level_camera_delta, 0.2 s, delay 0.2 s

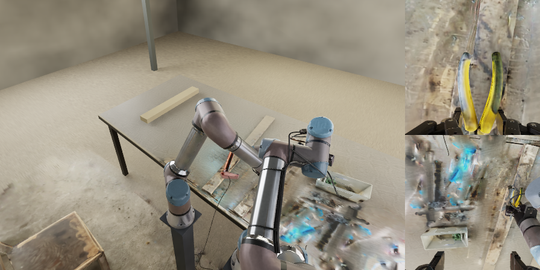R 478 743 754, 30 87 39, -80 1 60, 88. L 393 1165 991, 0 100 0, -82 0 57, 48. Camera 1220, 0 62 78, 100 0 0

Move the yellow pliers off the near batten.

L502498500500500500461
